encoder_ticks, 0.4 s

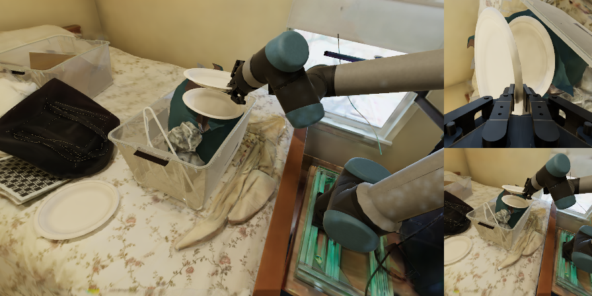R joints -189 -109 133 -160 -114 122, 450 -37 416, 59 -50 -63, -35 55 -76, 10. Camera 217 562 715, 29 -70 -65, -90 -44 8
-100,807,3563,225,748,3439,10

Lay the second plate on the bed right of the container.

-98,800,3559,236,747,3440,0
